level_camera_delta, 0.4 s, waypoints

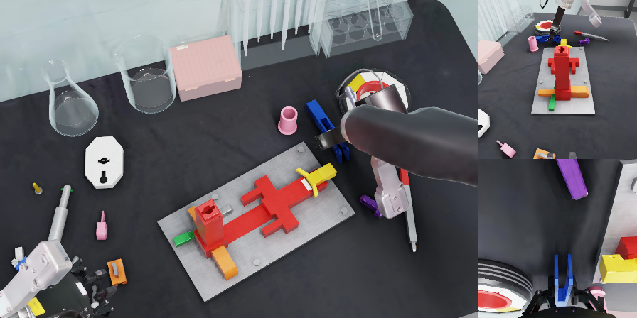R 161 1064 558, -15 92 37, -89 3 -45, 18. L -198 985 275, 62 62 47, 58 5 -82, 21. Camera 1089, 0 90 44, 100 0 0

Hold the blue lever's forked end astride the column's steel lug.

R499460502500500501482 L500500500500500500499
